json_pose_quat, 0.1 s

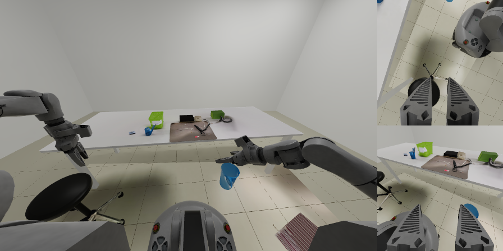R 344 -200 114, 61 36 -71, 50 -86 0, 118. L 293 612 141, 0 0 -100, -89 -46 0, 50. Base. Camera -122 25 609, 87 0 -50, 0 -100 0
{"right": {"position": [0.344, -0.200, 0.114], "rotation": [0.099, -0.892, -0.242, -0.369], "gripper": 0.118}, "left": {"position": [0.293, 0.612, 0.141], "rotation": [0.000, -0.856, 0.518, -0.001], "gripper": 0.050}, "base": [0.000, 0.000, 0.000]}

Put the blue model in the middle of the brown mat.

{"right": {"rotation": [0.098, -0.892, -0.243, -0.369]}, "left": {"rotation": [0.001, -0.856, 0.517, -0.001], "gripper": 0.049}, "base": [0.010, -0.001, 0.000]}
